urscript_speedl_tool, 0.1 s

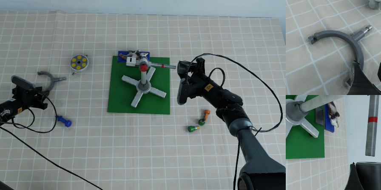R 137 736 417, -48 40 78, 6 -87 48, 38. L -388 890 399, 35 65 68, 89 -1 -45, 29. Camera 927, 0 92 40, 100 0 0

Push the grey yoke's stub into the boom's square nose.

speedl(in_tool([-0.006, -0.003, 0.001, 0.00, 0.00, 0.00]), a=5) # right
rq_move(255) # right
speedl(in_tool([0.000, 0.000, 0.000, 0.00, 0.00, 0.00]), a=5) # left
rq_move(183) # left
